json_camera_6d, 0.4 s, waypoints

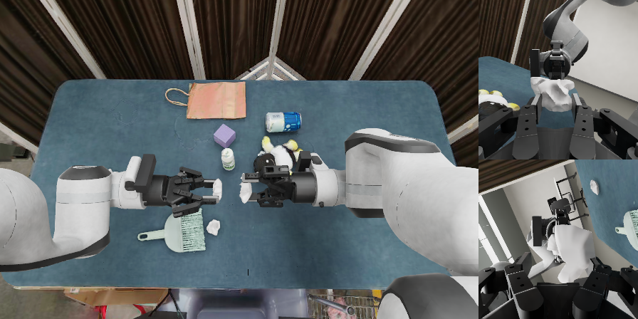R 18 68 661, -100 1 -1, 0 67 74, 66. L -66 77 665, 100 3 4, 1 73 -68, 36. Camera 849, 0 -38 -93
{"right": {"position": [0.018, 0.068, 0.661], "rotation": [-0.010, -0.742, 0.670, -0.001, 0.670, 0.742], "gripper": 0.066}, "left": {"position": [-0.066, 0.077, 0.665], "rotation": [0.048, -0.679, -0.732, 0.010, 0.733, -0.680], "gripper": 0.036}}

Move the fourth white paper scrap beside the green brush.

{"right": {"position": [0.018, 0.069, 0.660], "rotation": [-0.007, -0.738, 0.675, 0.002, 0.675, 0.738], "gripper": 0.067}, "left": {"position": [-0.108, 0.074, 0.710], "rotation": [0.519, -0.618, -0.591, 0.195, 0.759, -0.621], "gripper": 0.000}}
